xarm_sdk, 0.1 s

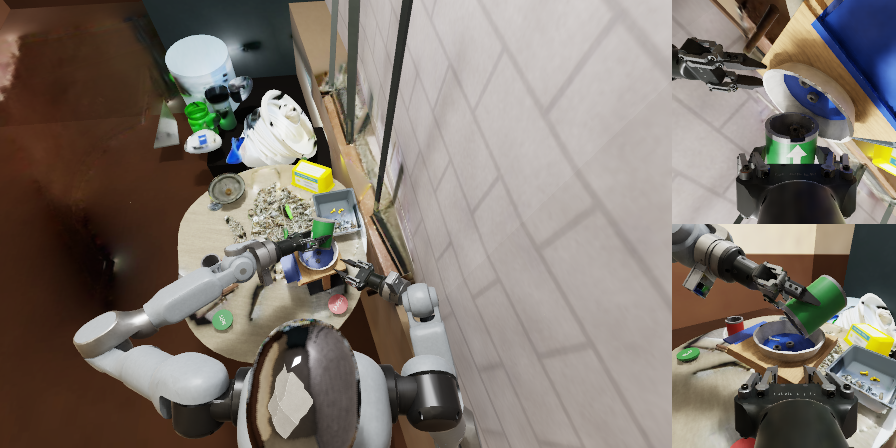R 388 -58 183, 52 76 -39, 83 -56 1, 37. L 475 -5 240, 48 -79 -37, 53 60 -60, 71. Camera -13 -34 1281, 45 -1 -89, -2 -100 1
right.set_servo_cartesian([388.1, -57.5, 182.9, 178.6, -67.2, 56.9])
right.set_gripper_position(309)
left.set_servo_cartesian([475.4, -4.5, 239.7, -121.5, 45.1, -172.2])
left.set_gripper_position(592)

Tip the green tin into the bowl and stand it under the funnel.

right.set_servo_cartesian([386.2, -58.3, 176.1, 180.1, -66.3, 55.3])
right.set_gripper_position(304)
left.set_servo_cartesian([468.2, -4.4, 237.0, -119.6, 51.5, -172.7])
left.set_gripper_position(252)
